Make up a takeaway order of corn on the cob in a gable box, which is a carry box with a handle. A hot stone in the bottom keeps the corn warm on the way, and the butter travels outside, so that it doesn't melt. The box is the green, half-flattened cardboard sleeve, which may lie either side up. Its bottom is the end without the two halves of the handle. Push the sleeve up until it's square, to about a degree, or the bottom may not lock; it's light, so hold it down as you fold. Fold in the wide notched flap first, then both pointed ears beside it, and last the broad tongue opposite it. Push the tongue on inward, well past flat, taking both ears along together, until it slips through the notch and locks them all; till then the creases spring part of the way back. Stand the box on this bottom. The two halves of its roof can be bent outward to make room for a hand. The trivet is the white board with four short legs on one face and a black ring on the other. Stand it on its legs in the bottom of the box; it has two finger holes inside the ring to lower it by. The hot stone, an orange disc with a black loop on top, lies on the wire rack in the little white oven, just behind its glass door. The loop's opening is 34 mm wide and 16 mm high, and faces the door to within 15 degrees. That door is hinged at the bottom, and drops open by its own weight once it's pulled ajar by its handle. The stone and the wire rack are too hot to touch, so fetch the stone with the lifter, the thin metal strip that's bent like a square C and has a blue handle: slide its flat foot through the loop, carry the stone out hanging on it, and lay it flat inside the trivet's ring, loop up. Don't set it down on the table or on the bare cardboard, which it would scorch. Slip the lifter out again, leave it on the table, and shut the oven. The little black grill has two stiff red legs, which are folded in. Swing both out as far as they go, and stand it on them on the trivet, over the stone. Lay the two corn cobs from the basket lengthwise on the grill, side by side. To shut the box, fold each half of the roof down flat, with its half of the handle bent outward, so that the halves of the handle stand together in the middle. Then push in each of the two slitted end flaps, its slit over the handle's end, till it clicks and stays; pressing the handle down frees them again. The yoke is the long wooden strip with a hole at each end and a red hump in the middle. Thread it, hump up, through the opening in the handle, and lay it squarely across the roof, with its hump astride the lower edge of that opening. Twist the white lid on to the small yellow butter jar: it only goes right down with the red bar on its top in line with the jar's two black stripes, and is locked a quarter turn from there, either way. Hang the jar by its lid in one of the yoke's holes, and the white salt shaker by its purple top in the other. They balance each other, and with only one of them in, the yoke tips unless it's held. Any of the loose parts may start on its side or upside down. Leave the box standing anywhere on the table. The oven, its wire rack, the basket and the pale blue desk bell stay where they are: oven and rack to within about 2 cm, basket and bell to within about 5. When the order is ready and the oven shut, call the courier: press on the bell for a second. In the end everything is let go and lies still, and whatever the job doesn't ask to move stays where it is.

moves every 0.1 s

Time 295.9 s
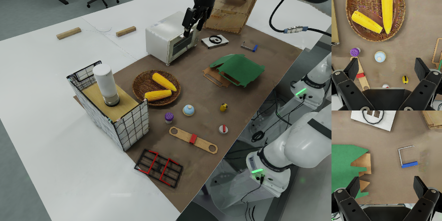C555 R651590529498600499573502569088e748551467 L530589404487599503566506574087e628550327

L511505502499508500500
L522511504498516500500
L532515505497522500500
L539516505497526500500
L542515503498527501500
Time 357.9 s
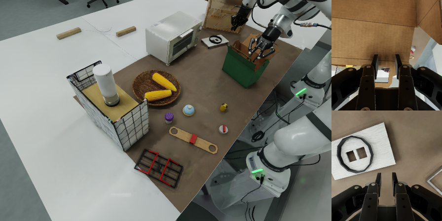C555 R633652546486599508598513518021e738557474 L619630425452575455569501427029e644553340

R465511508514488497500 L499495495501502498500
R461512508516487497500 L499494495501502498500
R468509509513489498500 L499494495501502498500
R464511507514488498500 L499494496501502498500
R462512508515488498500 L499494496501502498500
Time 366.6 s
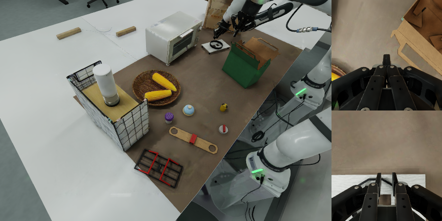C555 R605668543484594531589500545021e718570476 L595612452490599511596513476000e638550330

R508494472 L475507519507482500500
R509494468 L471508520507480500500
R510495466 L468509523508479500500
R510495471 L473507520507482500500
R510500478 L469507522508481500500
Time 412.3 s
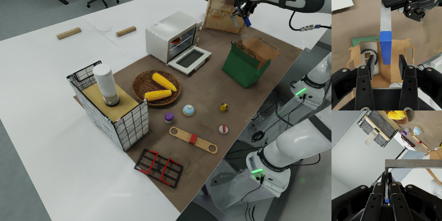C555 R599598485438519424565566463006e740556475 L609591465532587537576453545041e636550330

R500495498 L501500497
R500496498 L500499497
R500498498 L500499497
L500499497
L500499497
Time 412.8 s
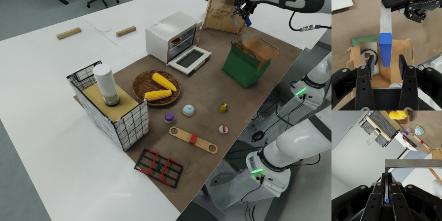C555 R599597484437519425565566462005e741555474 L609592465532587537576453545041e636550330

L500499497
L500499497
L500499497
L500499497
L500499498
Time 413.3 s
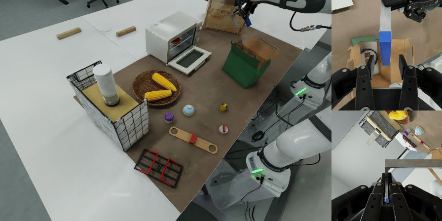C555 R599597484436519425565566462005e741555473 L609591464532587537576453545041e636550330

hold
hold
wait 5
L501507503
L502512505500499499500
L504515507
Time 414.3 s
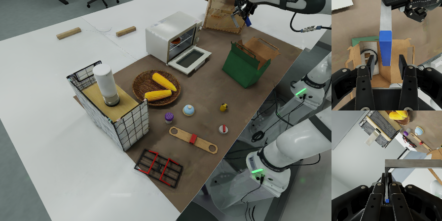C555 R599597484436519425565566462005e741555473 L610593464531587538576453546041e636550330

L503513506
L504511506
L503509506
L504508507
L504507507
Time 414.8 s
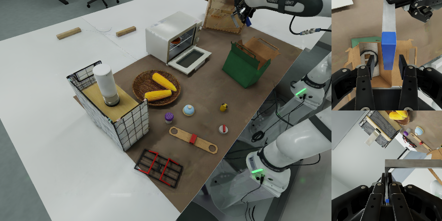C555 R599597484436519425565566462005e741555473 L610597465531587538575453546041e637550330

L504508507
L504509508
L504507507
L503504507
L502502506
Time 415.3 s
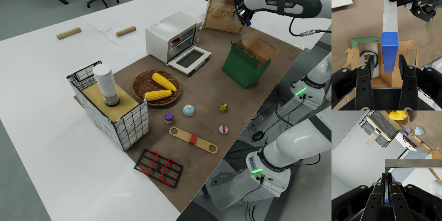C555 R599597484436519425564566462005e741555473 L611599466531587537575453546041e637550330

L502501506
L502501506
L502501506
L502501506
L501501506500501499460
L501501505500501499460
L500499504500501500460
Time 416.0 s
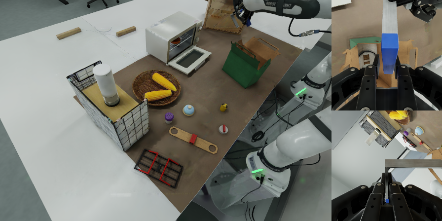C555 R599597484437519425564566462005e741555474 L612600466532587538575452546021e636550330

L500498504501501500475
L499498503500500500482
L499498503500500500482
L499498503500500500482
L499498503
L499498503
L499498503
L499498503
L499498502
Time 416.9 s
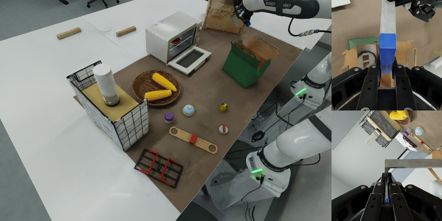C555 R599597485436519425564567462005e741555474 L612600467532587538575452546017e636550331

R501500498 L499498501
R501500498
R501500497
R501500497
R501500497
R501501497
R501501497
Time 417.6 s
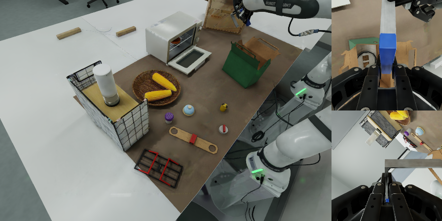C555 R599597485436519425564567462005e741555474 L612599467532587538575452546017e636550331

R501501497
R501501497
R501502497
R501502497
R501502497
R501502497
R501502497
R501502497
R501502497
R501502497
R501502497500499500529
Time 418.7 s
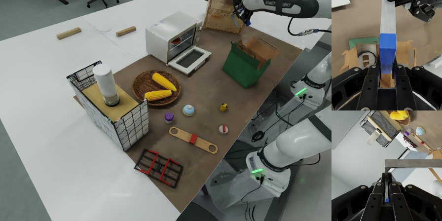C555 R599597485436519425564567462005e741555474 L612599467532587537575452546017e636550331

R501502497500499500529
R501502497500499500529
R500501503500501500517
R500500507 L502503499
R500500509 L502503498
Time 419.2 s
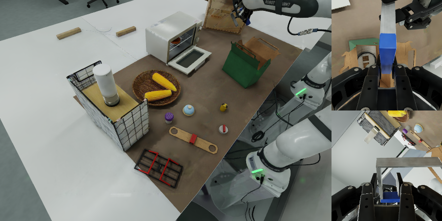C555 R599597482438518424565566463035e741555473 L611599468532587538575452546017e636550332

R500499509 L502503498
R500499509 L502502498
R500499509 L502502498
R500499509 L502502498
R500499509 L502502498
R500499508 L502502498
R500499507 L502502498
R499499504 L502502498
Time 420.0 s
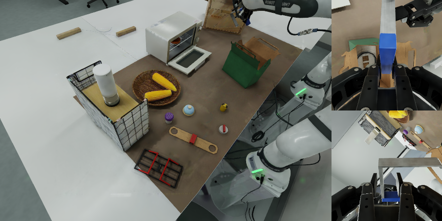C555 R600597484437518424565566462034e741555474 L611599468532587538575452546017e636550332

R509497513 L502502498
R518494523 L501501498
R528491532501501500500 L501501498
R525492526
R531494521505501495500
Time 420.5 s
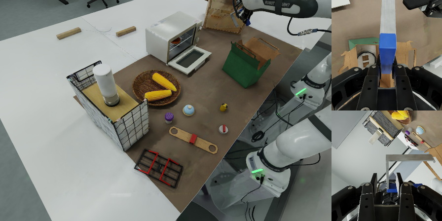C555 R605595493435517426563566460034e743555475 L612599468533587537575452546017e636550332

R537497516508502489500
R536498511509503488500
R538498506511505484500 L494502500503506506490
R539500501512506481500 L488504502505513511490
R540503498514508479500 L483507502506518515490
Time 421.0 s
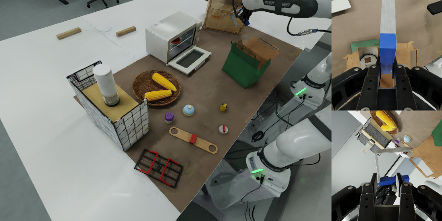C555 R616594497437534430572560465034e750551469 L610600468530587538579455541017e636550332

R539504498515510478500 L480509503507521517490
R538505498515511478500 L478510505507523518490
R538506499516511478500 L477511506507524519490
R537506499516511478500 L476511506506524519490
R536506499516511478500 L476511506506524519490
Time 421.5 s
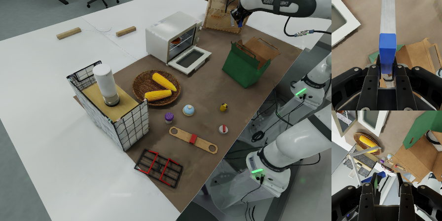C555 R629595497444562445583545466034e759548457 L604603470521590539594471515017e636551333

R535505499516511478500 L476511506505524519490
R534505499516511478500 L475511506505524519490
R533505500516511479500 L475511506504524519490
R533504501516511479500 L475511505503524519490
R534504501516510479500 L474511505503524519490
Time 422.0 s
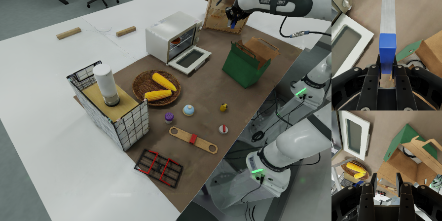C555 R641597497458584464588528463034e765547448 L597606472512591540599493488017e635551334

R536503501515510479500 L474511505502524519490
R537502501515510479500 L474511505502524519490
R537501502515510479500 L473512504501524519490
R537500503516510478500 L473512504501524519490
R536499504516510478500 L473511504500524519490
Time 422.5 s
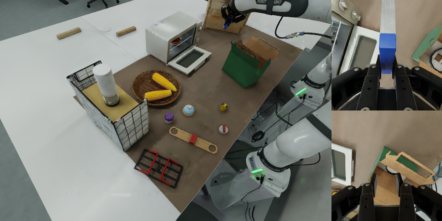C555 R655599496480597484589511457034e768547442 L589609474502591541591515462017e634552336

R535497504516509479500 L473511504500524519490
R534495505515509479500 L473511504499524519490
R523494505511507486500 L472511504499524519490
R513493506507505492500 L472511503498524520490
R505493507504503496500 L472511503498524520490
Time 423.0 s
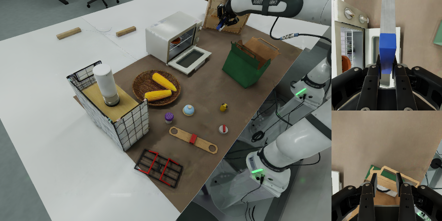C555 R664600495498600497587500450034e768548438 L582612476493590542572534439017e633552338

R503493507503501498500 L473512503497524520490
R501493507503501498500 L474512503496524519490
R500493506503500499500 L473512504495524519490
R500493505503500499500 L473511504495524520490
R500493505503500499500 L472511504495523520490
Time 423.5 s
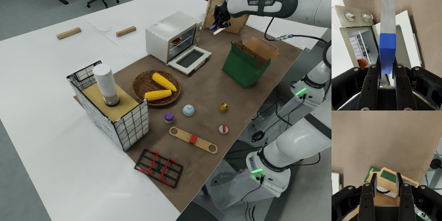C555 R665600496499600498586500449034e768548438 L574615478483589542543545422017e632553341

R500493505503500499500 L473511504494523520490
R500493505503500499500 L473511504493523520490
R500493505 L473511504493523520490
R500493505 L473511504493523520490
R500494504 L472511503492523520490
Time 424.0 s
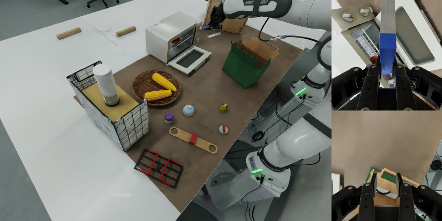C555 R665599496499600500586500450034e768548438 L567618480474587543511547412017e630555343

R500496503 L472511503491523520490
R500498502 L472511503491523520490
L472511504491522519490
L472511504490522519490
L472511503489522520490
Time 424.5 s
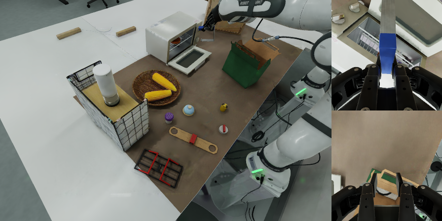C555 R665598497500600501586501449034e768548438 L560621482465583543478537410017e628556346

R499501500 L472511504489522520490
R499501500 L472510504488522520490
L471510504488521520490
L470510505487521520490
L467509508488520520490
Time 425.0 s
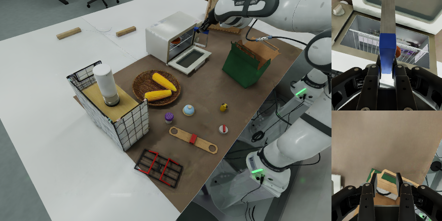C555 R665598497500600500586500449034e768548438 L553625483457580543450518415017e626558349

L463508511488520520490
L462505515490515516490
L463504517492511511490
L466501518494507508490
L472500514496505506490
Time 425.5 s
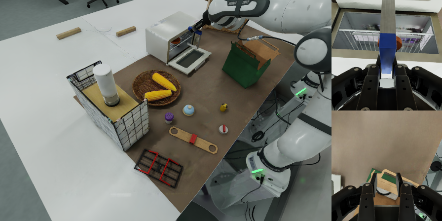C555 R665598497500600500586500449034e768548438 L545627488453577543437505422017e623561353

L475500512496504505490
L478500510496503504490
L478500509496502503490
L479500508496502503490
L479501507496502503490
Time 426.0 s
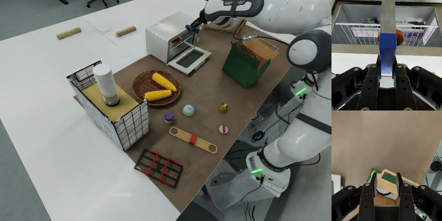C555 R665598497500600500586500449034e768548438 L541627491452576544436504423017e620564357

L480501507496502502490
L481502506496502502490
L484502504496501501490
L487502502496501501490
L489502500495501501490
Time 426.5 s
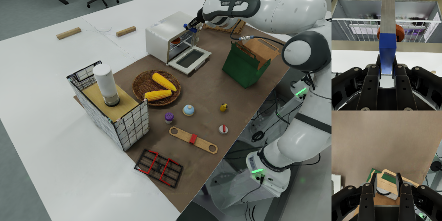C555 R665598497500600500586500449034e768548438 L539627493451575544436503423017e619566359

L490502499495502501490
L490501498495502501490
L491502498496502501490
L491502498496501501490
L491502498496501501490
L491502498496501501490
L491502498496501501490
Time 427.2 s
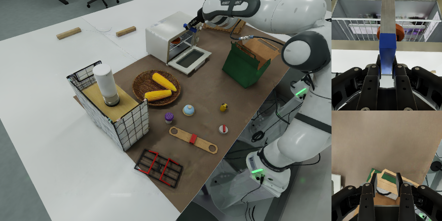C555 R665598497500600500586500449034e768548438 L538626493451575544436503423017e619566359

L491502498496501501490
L491502499496502501490
L494501500
L497501501
hold
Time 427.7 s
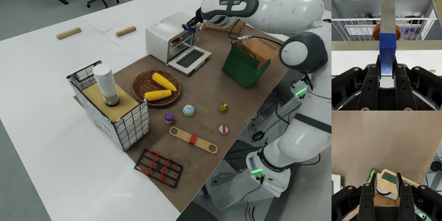C555 R665598497500600500586500449034e768548438 L536627493450576542435499424017e618567360

hold
hold
hold
hold
hold
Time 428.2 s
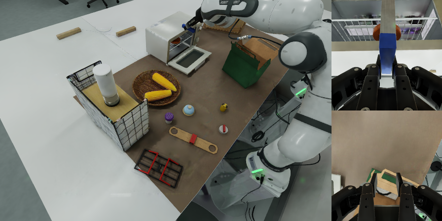C555 R665598497500600500586500449034e768548438 L536627493451576542435499424017e618567360

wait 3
L499500500501499499490
L498499501
L497499501501498499490
L496498502501498498490
L493499505
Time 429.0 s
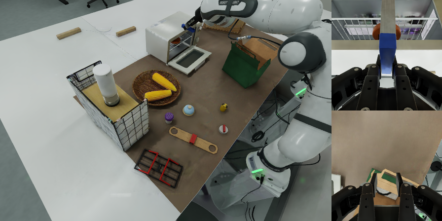C555 R665598497500600500586500449034e768548438 L535627493451577542436501424017e617568360

L490499508
L488500511
L487501513
L487501514
L487500514
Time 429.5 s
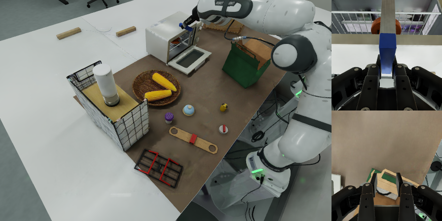C555 R665598497500600500586500449034e768548438 L531627496452577541436501423017e615571363

L486499514
L486499515
L486499515
L486499515
L486499515
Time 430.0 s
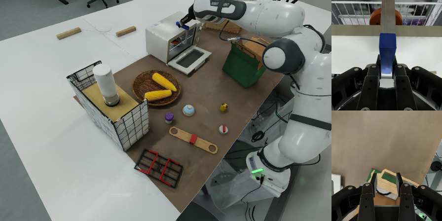C555 R665598497500600500586500449034e768548438 L527627500452577541436501423017e611576367

L486499516
L486499516
L486499516
L490499513
L494498510
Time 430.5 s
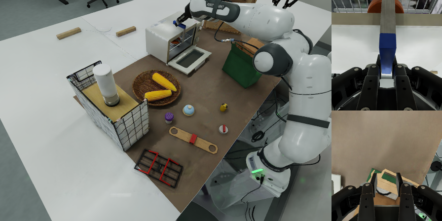C555 R665598497500600500586500449034e768548439 L523627503452577541436501423017e609582371

L497498507
L499497505
L500494504
L500491503
L501488502
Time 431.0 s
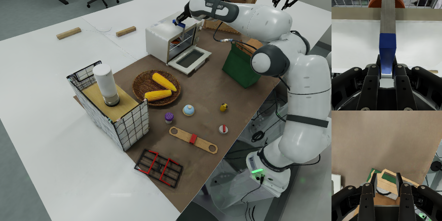C555 R665598497500600500586500449034e768548439 L522626504452577541436502423017e608584372

L501487502
L501486502
L500486502
L500489502
L500491503
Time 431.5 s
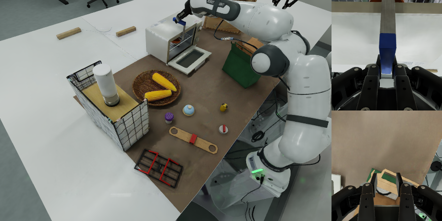C555 R665598497500600500586500449034e768548439 L522623504452578541436501423017e608584372

L500494503
L500495503
L500495503
L500494503
L500494503
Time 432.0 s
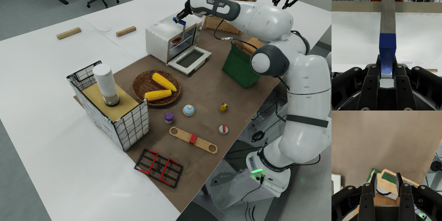C555 R665598497500600500586500449034e768548439 L522622504452578541436501423017e608584372

L500495503
L500496503
L500496502
L500496502
L500496502
L500496502
L500497502
L500497502
L504496499
L508495496
L511495492
L514494489
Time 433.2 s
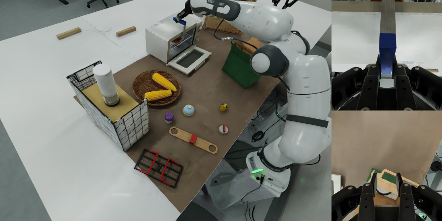C555 R665598497500600500586500449034e768548439 L523622504452578541436502423017e608584372

L521493482
L527492476
L531493470
L534493466501498502490
L535494463501497502490
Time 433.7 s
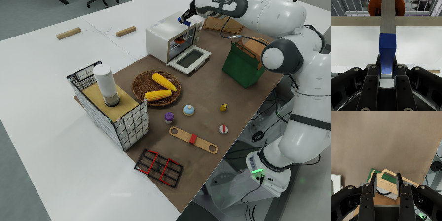C555 R665598497500600500586500449034e768548439 L530621500454578543434502425017e612575366

L535495461501497502490
L535496460501497502490
L534495460501497502490
L535493460501498502490
L536490460501498502490
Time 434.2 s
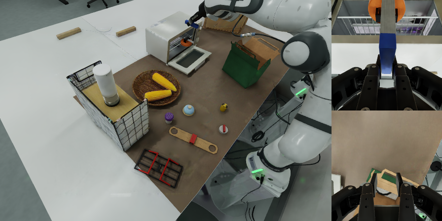C555 R665598497500600500586500449034e768548439 L541620492454578542434502425017e619565357

L539482462502499502490
L543475463502500502490
L545468466502500502490
L545465467502500502490
L545464467501500502490
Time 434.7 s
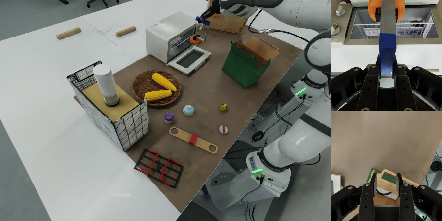C555 R665598497500600500586500449034e768548439 L555610486455577545432502427017e627557346

L544465467500500502490
L543466467500500501490
L542467468501500501490
L542467469501500500490
L542468469501501500490
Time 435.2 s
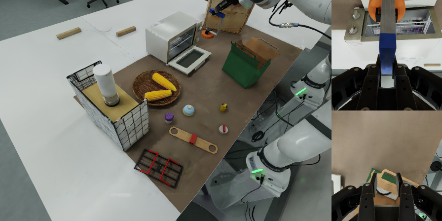C555 R665598497500600500586500449034e768548439 L570596480455577546429501430017e634552336

L543468470
L542469470500501499490
L543470470500502499490
L543472471
L543476471500503500490
